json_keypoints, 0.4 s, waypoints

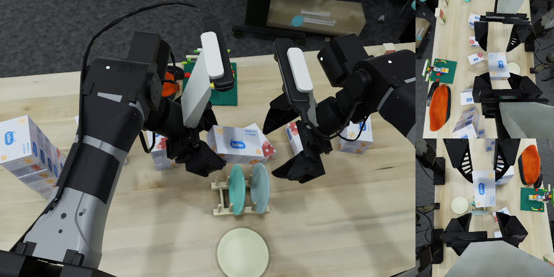R 299 -65 197, -1 64 -77, 100 0 -1, 85. L 304 36 232, 0 -65 -76, -100 -3 2, 57. Camera 19 90 768, 49 -5 -87, -11 -99 0
{"right": {"points": [299.8, -141.9, 289.0, 246.8, -65.0, 197.2, 351.7, -65.2, 196.3]}, "left": {"points": [304.5, 114.7, 322.7, 265.8, 35.2, 232.8, 343.1, 37.3, 231.0]}}

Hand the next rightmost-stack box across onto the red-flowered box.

{"right": {"points": [299.0, -140.1, 290.7, 245.7, -62.6, 199.8, 349.9, -61.8, 199.1]}, "left": {"points": [302.4, 111.5, 327.9, 270.7, 30.4, 239.7, 332.8, 31.1, 238.5]}}
